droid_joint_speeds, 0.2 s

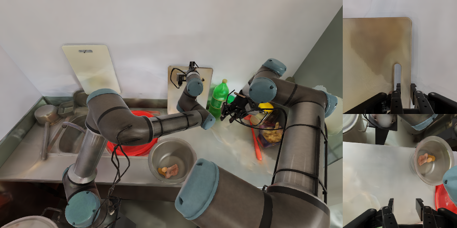R joints 59 -106 104 -78 -76 -32, 386 -302 336, -1 30 -95, 0 95 30, 46. L joints 37 -54 78 -178 -40 69, 751 -137 383, 96 -1 -28, 28 1 96, 21. Camera -111 -42 928, 66 2 -75, 3 -100 1

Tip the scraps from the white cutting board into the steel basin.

[0.00, 0.00, 0.00, 0.00, 0.00, 0.00, 0.49, 0.00, -0.01, -0.01, 0.04, 0.00, 0.00, 0.96]
